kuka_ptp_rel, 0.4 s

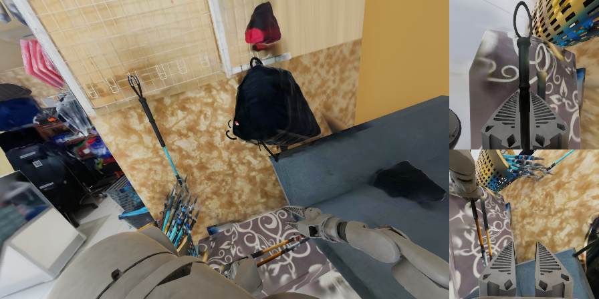R joints -42 -18 -34 -97 -48 13 40, 506 170 543, 41 78 -48, 57 19 80, 59. L joints 61 11 11 -72 -129 -57 26, 276 440 191, 12 44 -89, 61 68 41, 24. Base. Head 35 27. Camera 15 45 1152, 73 58 -38, 51 -82 -26

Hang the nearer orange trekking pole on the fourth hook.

R: GRIP(60.2)
L: PTP_REL {A1 8.78, A2 6.37, A3 -0.99, A4 -11.19, A5 1.73, A6 -2.86, A7 5.94}
L: GRIP(0.0)
